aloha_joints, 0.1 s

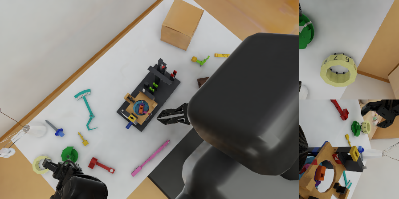R joints 16 -39 58 -97 -7 -13 -10, 182 17 140, 56 72 -42, 79 -61 1, 3. L joints 4 56 -37 -97 167 -47 9, 354 472 71, 48 27 -84, 78 31 54, 95. Camera 140 119 1049, 14 -14 -98, -70 -71 0
[0.075, 0.974, -0.654, -1.693, 2.916, -0.814, 0.165, 1.00, 0.275, -0.682, 1.014, -1.691, -0.116, -0.229, -0.182, 0.03]

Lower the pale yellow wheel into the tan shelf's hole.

[0.222, 0.899, -0.364, -1.642, 3.051, -0.678, 0.128, 1.00, 0.275, -0.682, 1.014, -1.691, -0.116, -0.229, -0.182, 0.04]
